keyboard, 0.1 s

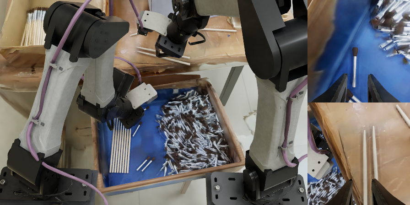R 19 671 487, -40 91 12, 29 0 96, 21. L -49 860 396, 41 86 31, 59 1 -81, 23. Camera 906, 0 90 44, 100 0 0

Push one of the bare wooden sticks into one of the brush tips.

R> a1 f2 w1 x1 L> d1 f3 w2 x1
